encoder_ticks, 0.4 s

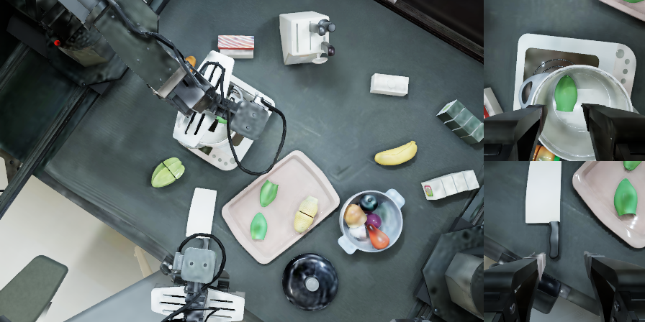R joints 38 43 -32 -23 84 106, -265 -6 65, 37 18 -91, 45 -89 1, 39. L joints -6 -3 29 12 56 -20, -1 135 111, 15 -17 -97, -98 -13 -13, 34. Camera -108 8 731, 8 6 -99, 54 -84 -1
2477,2538,1679,1784,3009,3251,39,1979,2013,2382,2184,2689,1820,34

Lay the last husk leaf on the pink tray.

2477,2538,1679,1784,3009,3250,39,1977,2055,2455,2220,2563,1790,33
